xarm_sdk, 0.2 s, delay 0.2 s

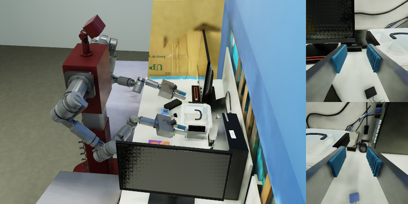R 531 -59 140, 92 17 -35, 18 -98 0, 40. L 520 299 140, 94 -4 -34, -4 -100 0, 39. Camera 503 -1498 1314, -9 82 -56, 99 10 0
right.set_servo_cartesian([530.7, -58.8, 140.5, -179.9, -69.8, 10.5])
right.set_gripper_position(460)
left.set_servo_cartesian([519.8, 299.3, 140.1, 179.5, -70.2, -1.8])
left.set_gripper_position(449)

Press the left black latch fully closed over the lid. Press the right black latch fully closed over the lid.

finish()
